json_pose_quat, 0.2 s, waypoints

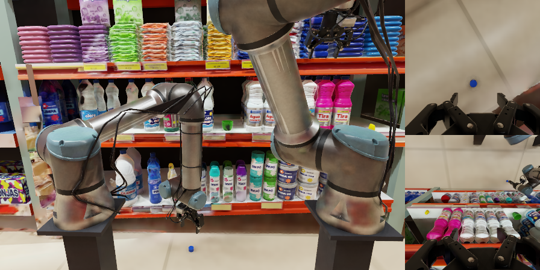R 376 -404 919, 49 0 -87, -1 100 -1, 88. L 455 117 117, 0 2 -100, 51 86 2, 88. Camera -553 -1 866, 97 5 -25, 4 -100 -2
{"right": {"position": [0.376, -0.404, 0.919], "rotation": [0.255, -0.008, 0.967, -0.001], "gripper": 0.088}, "left": {"position": [0.455, 0.117, 0.117], "rotation": [0.002, -0.262, -0.965, -0.009], "gripper": 0.088}}

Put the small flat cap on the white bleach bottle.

{"left": {"position": [0.457, 0.115, 0.101], "rotation": [0.000, -0.259, -0.966, -0.003]}}
